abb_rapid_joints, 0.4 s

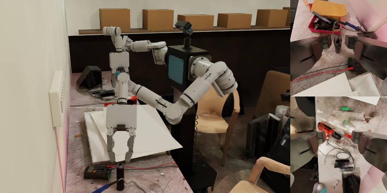R joints -14 37 53 -107 94 131 -39, 360 -440 186, 1 2 -100, 100 -2 1, 101. L joints -142 -87 137 -78 9 124 -95, 676 567 149, 26 65 -71, 93 -37 0, 60. Torso joints 169. Base. Camera 982 1631 876, -36 -87 -34, -93 38 0
T_ROB_R: MoveAbsJ [-13.8,37.4,52.7,-106.6,94.4,131.3,-39.1], vmax, fine, tool0;
T_ROB_R: g_MoveTo 101.0;
T_ROB_L: MoveAbsJ [-141.5,-86.8,137.4,-78.2,8.8,124.2,-95.2], vmax, fine, tool0;
T_ROB_L: g_MoveTo 59.6;
Set_torso [169.0];
Set_base [0.0,0.0,0.0];

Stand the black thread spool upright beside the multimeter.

T_ROB_L: MoveAbsJ [-140.6,-86.7,137.9,-78.2,9.3,123.6,-95.6], vmax, fine, tool0;
T_ROB_L: g_MoveTo 61.0;
